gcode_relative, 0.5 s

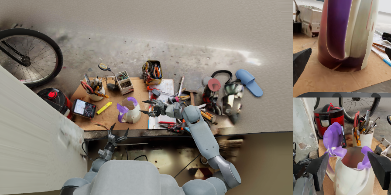R 484 3 406, 23 94 -26, 97 -24 0, 59. L 417 144 213, 92 -38 -4, -37 -92 16, 101. Camera 55 -49 1499, 41 2 -91, 3 -100 -1

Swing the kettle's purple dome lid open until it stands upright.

M2
